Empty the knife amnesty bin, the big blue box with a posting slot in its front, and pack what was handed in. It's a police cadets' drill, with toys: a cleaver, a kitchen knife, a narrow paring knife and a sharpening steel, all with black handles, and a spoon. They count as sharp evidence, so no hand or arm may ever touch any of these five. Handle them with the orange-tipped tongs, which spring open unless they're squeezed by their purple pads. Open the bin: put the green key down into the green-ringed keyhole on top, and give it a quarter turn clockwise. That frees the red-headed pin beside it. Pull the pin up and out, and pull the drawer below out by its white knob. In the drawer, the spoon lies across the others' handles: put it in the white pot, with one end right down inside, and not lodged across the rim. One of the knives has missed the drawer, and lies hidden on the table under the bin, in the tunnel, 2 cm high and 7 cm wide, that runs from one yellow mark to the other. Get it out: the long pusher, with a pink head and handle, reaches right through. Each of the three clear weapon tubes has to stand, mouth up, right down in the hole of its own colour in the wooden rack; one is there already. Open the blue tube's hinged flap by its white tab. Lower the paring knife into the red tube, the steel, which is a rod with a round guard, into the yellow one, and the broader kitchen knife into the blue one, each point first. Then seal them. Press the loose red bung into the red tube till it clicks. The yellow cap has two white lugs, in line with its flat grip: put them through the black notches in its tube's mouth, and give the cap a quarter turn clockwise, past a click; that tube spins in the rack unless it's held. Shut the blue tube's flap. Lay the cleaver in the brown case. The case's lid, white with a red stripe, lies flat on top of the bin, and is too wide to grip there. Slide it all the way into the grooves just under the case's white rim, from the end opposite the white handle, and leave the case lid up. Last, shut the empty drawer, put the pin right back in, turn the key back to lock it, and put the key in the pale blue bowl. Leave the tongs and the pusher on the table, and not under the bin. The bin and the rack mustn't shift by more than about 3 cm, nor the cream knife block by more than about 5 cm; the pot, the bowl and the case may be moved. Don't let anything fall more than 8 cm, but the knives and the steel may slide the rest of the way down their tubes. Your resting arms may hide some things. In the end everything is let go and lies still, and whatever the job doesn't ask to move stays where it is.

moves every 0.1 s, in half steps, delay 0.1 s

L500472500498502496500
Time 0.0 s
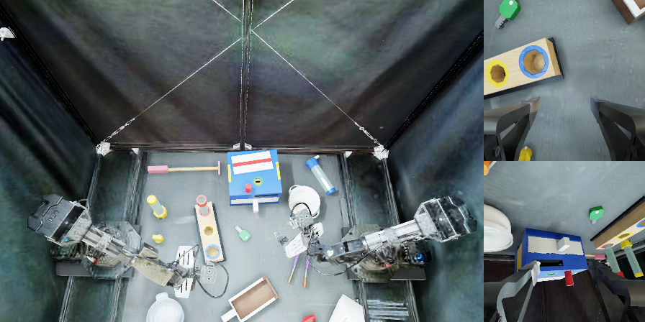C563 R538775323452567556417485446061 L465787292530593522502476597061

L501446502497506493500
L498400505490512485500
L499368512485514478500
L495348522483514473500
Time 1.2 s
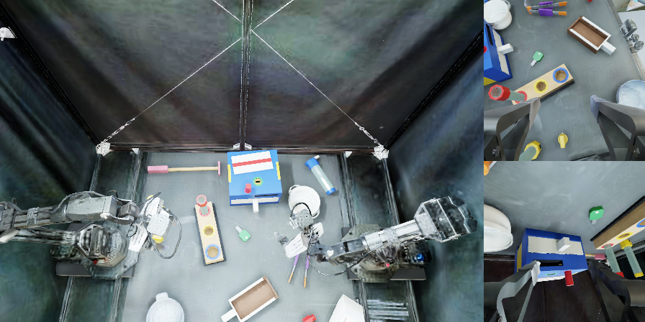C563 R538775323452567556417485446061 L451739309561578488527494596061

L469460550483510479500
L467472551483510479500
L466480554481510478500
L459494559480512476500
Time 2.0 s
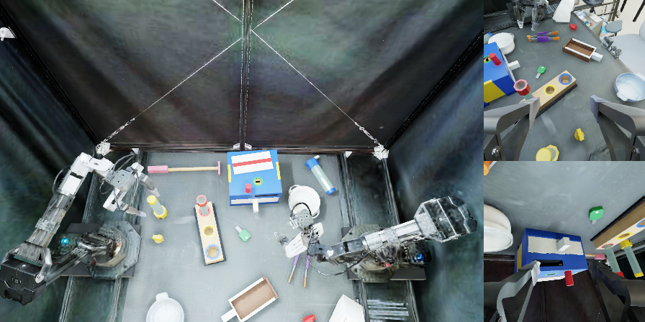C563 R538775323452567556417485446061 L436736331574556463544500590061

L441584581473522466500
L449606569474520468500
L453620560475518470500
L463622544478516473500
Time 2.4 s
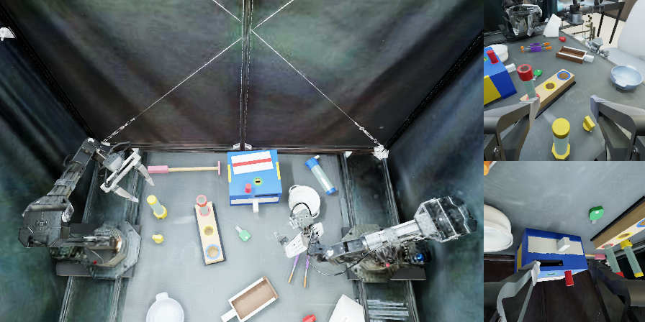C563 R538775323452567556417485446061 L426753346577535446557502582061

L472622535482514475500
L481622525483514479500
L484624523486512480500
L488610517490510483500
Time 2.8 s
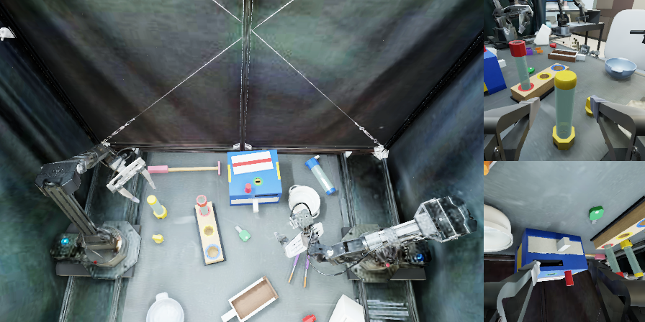C563 R538775323452567556417485446061 L422776351574516435566502576061

L493596512491508486500
L495570509495506489500
L498548505497504493500
L500522504
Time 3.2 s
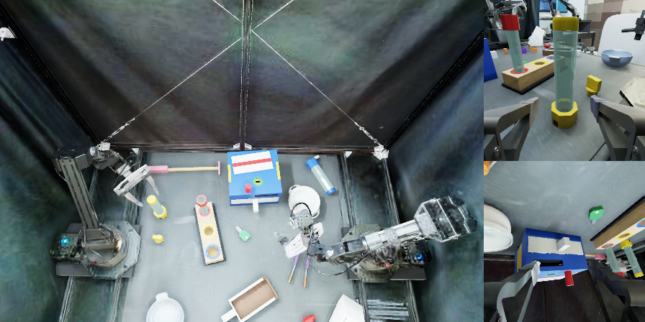C563 R538775323452567556417485446061 L420792352572507431569501572061

L500506504
L502500504
L502498504
L502496504
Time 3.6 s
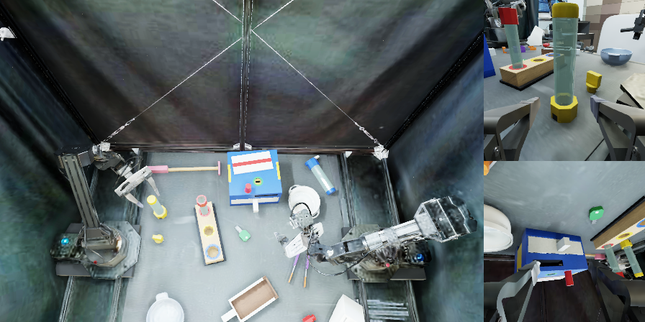C563 R538775323452567556417485446061 L420795353571506430570502572061

L502496504
L502496504
L502496504
L501496502
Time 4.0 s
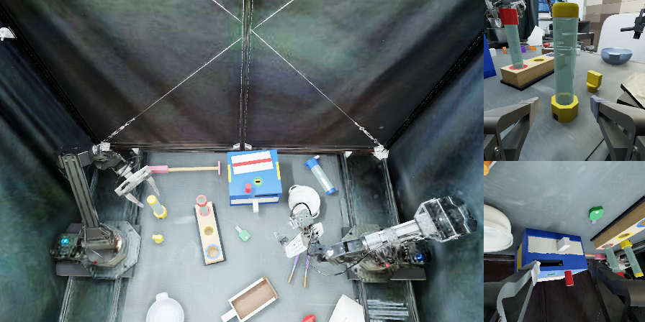C563 R538775323452567556417485446061 L420795353571506430570501572061

hold
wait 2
L512504488
L524510475
L519510475
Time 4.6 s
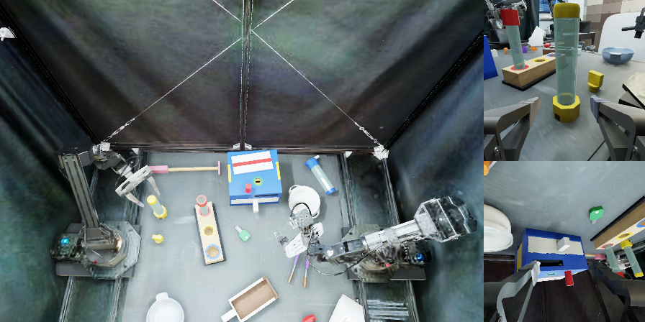C563 R538775323452567556417485446061 L421795353572506431569500572061

L520510473
L518510472
L519510471
L517508474
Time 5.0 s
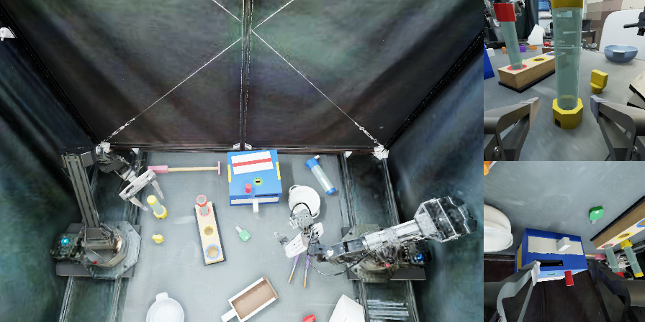C563 R538775323452567556417485446061 L425797350572507431570499572061

L513508476
L510506480
L509506478
L508506480
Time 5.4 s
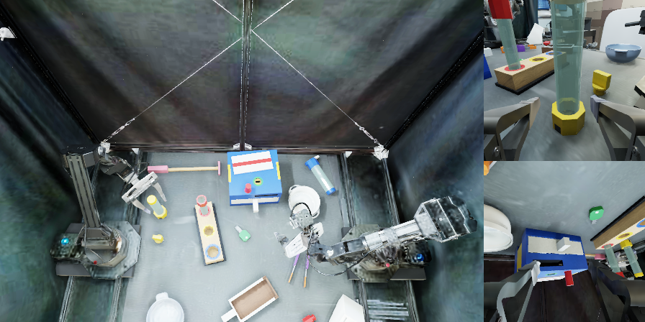C563 R538775323452567556417485446061 L427798348572507431570498572061

L508508480
L508508479
L506506480
L504504485
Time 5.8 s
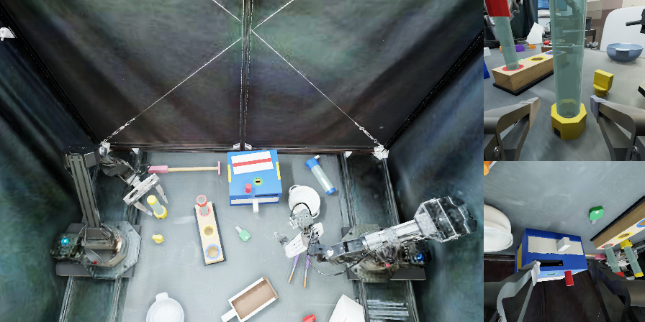C563 R538775323452567556417485446061 L428798346572508431569498572061

L502502486
L500502487
L500502487
L500502487
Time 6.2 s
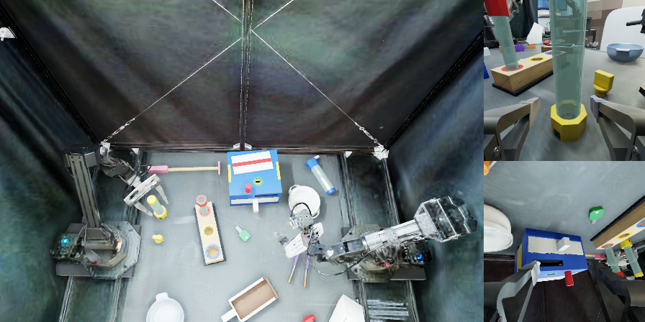C563 R538775323452567556417485446061 L429799346572507431569498572061

L500502491
L499502494
hold
hold
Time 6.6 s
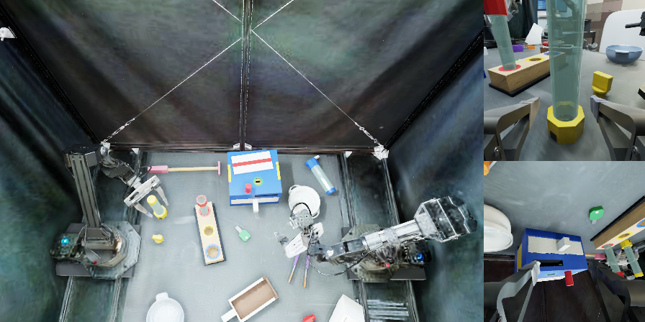C563 R538775323452567556417485446061 L429799344572506431570500572061

hold
hold
L500500500500500500460
L500500500500500500460
L500500500500500500460
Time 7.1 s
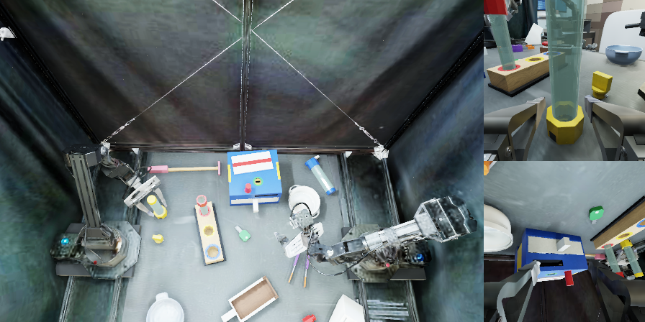C563 R538775323452567556417485446061 L429799344572506430570500572039

L500500500500500500470
L501500502500500500470
L500500500500500500470
L501474502
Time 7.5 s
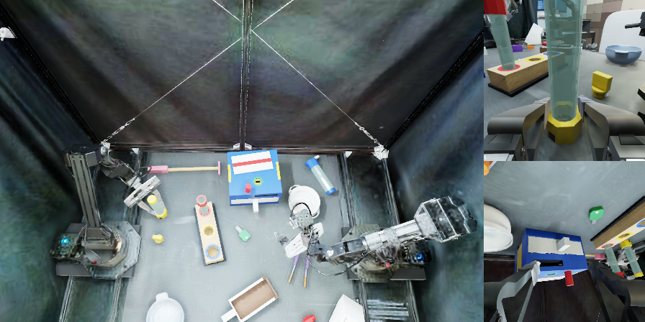C563 R538775323452567556417485446061 L429799344572506430570500572031

L501450502503500501490
L504436500516498501490
L508436498528496502490
L516438497543494506490
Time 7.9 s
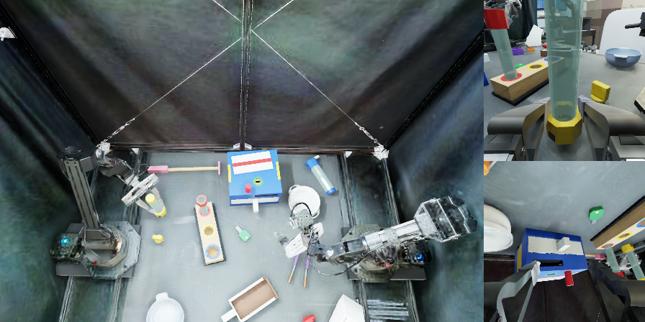C563 R538775323452567556417485446061 L429792344572510431569497572031

L520440495553492508490
L524442495560492509490
L526442494562490508490
L529446495564490509490
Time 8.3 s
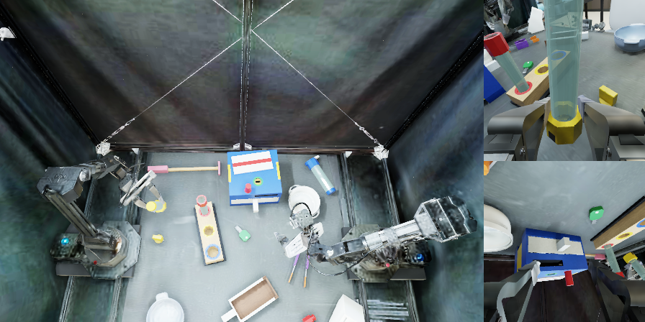C563 R538775323452567556417485446061 L432781343573535441567477570031

L529450495564490509490
L531454496563488508490
L533456495563488506490
L533460495561488507490
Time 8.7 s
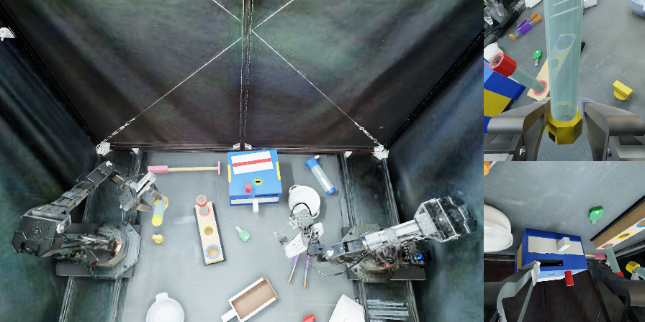C563 R538775323452567556417485446061 L437772341572559464567455559031

L536462496562490508490
L534466497559490507490
L536466496558492506490
L530472499551492505490
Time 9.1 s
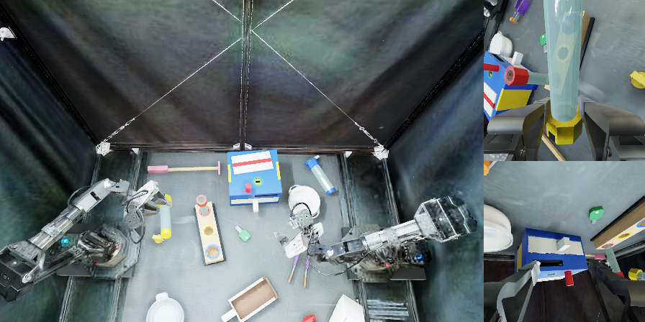C563 R538775323452567556417485446061 L442767338569572492568440543031

L531474501547494502490
L529476504540494501490
L527476505536496501490
L524478504532498502490
